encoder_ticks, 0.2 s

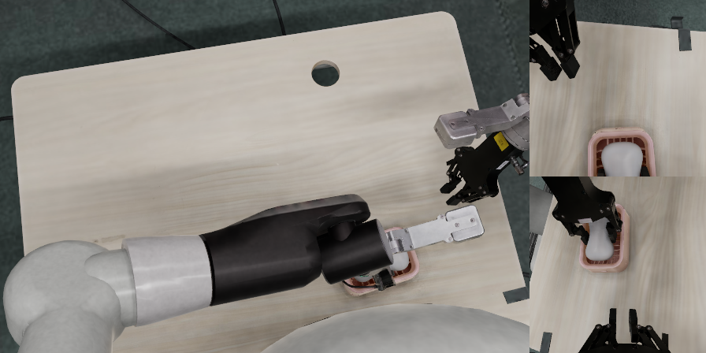R joints 66 51 -109 -56 40 -15 72, 335 -280 87, -35 52 -78, 94 17 -30, 15. L joints -53 -2 102 -76 -61 54 8, 255 -160 46, 4 -32 -95, -99 -14 0, 44. Camera 147 42 1092, 25 -4 -97, -15 -99 0
2803,2626,812,1405,2505,1880,2871,15,1448,2027,3211,1185,1349,2666,2134,44

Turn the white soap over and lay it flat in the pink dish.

2812,2627,803,1402,2503,1880,2870,15,1448,2029,3217,1186,1352,2660,2136,59
